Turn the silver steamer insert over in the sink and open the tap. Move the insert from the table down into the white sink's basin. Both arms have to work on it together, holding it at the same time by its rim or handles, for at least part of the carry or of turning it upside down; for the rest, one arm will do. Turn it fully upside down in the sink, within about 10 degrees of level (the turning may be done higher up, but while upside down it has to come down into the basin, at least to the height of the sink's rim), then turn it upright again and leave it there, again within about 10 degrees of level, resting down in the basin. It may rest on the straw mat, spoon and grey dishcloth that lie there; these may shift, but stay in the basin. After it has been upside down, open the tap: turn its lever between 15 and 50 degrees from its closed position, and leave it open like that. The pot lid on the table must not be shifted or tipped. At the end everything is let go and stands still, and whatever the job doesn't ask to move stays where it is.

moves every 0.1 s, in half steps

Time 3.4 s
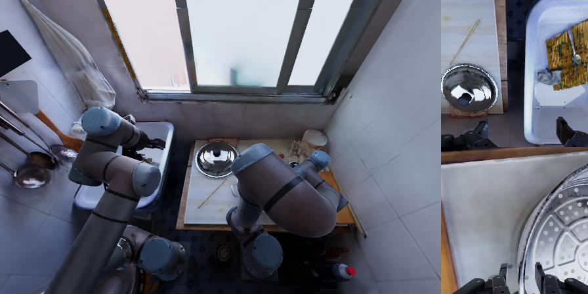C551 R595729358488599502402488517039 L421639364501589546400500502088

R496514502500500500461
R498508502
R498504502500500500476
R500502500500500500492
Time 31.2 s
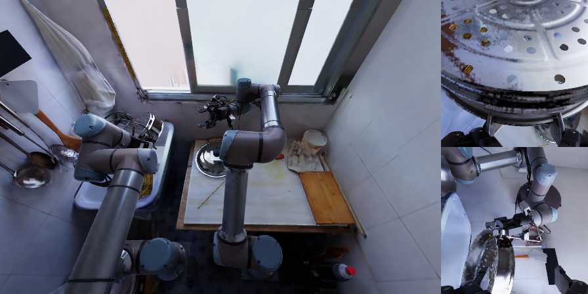C551 R465637407414486451513401505087 L413654367519592534563462568075

L606374546493472455490
L613364551493470451490
L588394540494476461490
L590390540496476461490
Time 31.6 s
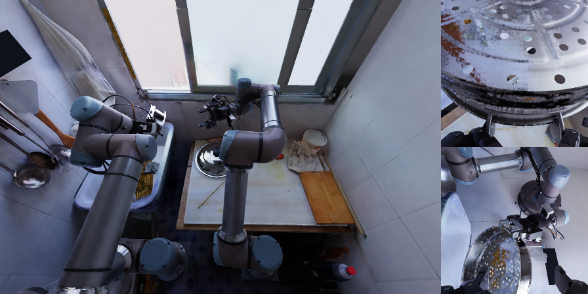C551 R465637407414486451513401505087 L426640373531588535546453575075

L594386541496474459490
L604374546495472455490
L611362548495470453490
L588390540496476463490
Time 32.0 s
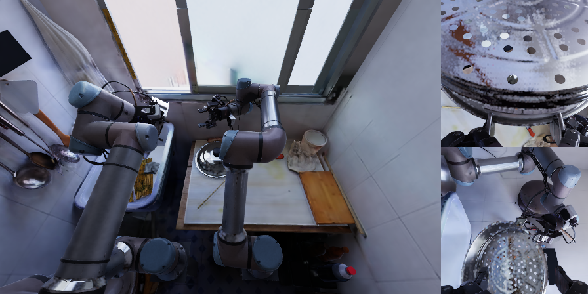C551 R465637407414486451513401505087 L435628377541583538531449580075

L590386540496476463490
L592384542496474461490
L602372545497472457490
L609360550497470453490
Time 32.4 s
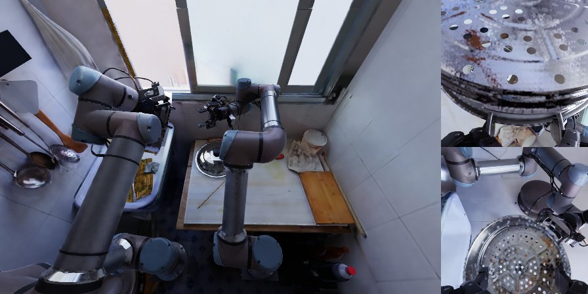C551 R465637407414486451513401505087 L446615383549577541514446583075

L586390538498476464490
L590386540498476462490
L592382540496474461490
L602370545497472457490
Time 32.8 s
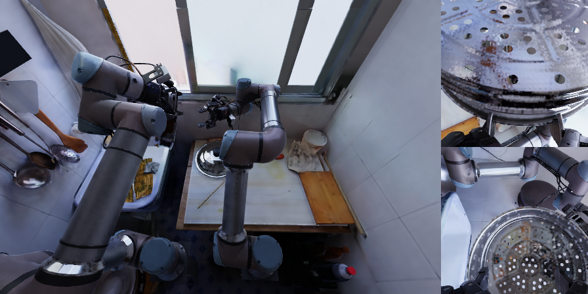C551 R465637407414486451513401505087 L459599389557567547493447584075

L609360548497470453490
L586390538498476464490
L588386540498476464490
L592382540498476462490
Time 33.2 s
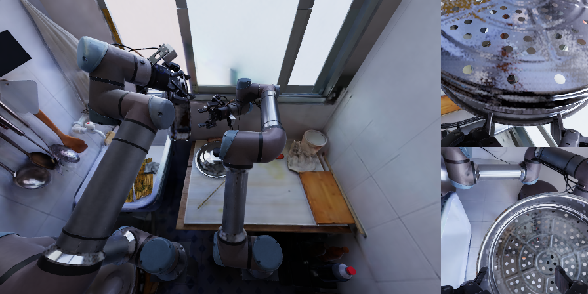C551 R465637407414486451513401505087 L470584394561558553475450583075

L602370545497472457490
L609360550497470453490
L586390538498476464490
L560422525499484474490
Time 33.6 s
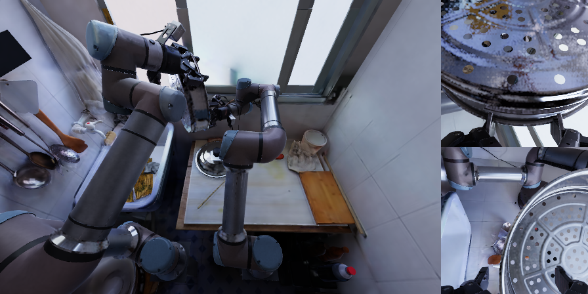C551 R465637407414486451513401505087 L481571399564549560459456580075

L535454514500492484490
L517476506499496492490
L510486503
L506492501
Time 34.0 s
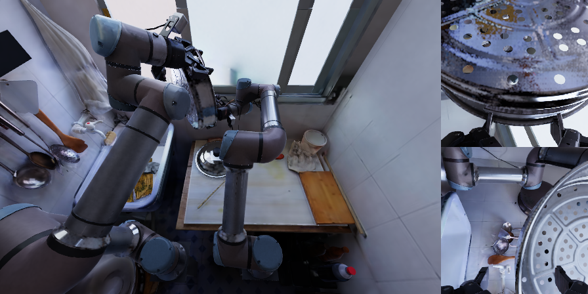C551 R465637407414486451513401505087 L485566401564545562453459578075

L504496500
hold
hold
hold
hold
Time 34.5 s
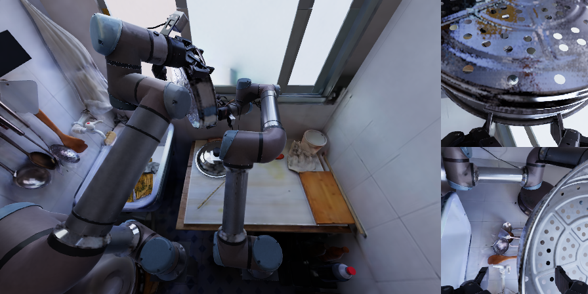C551 R465637407414486451513401505087 L485565401565545562453459578075

R502500500500500500460
R504500498500500500460
R506500499498500500460
R506500499
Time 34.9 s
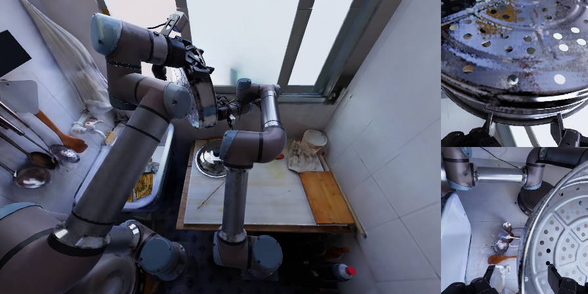C551 R465637407414486451513401505064 L485565401565545562453459579075

R508500499498502498460
R508500499498502498460
R506500499500502498460
R504500500500502498460
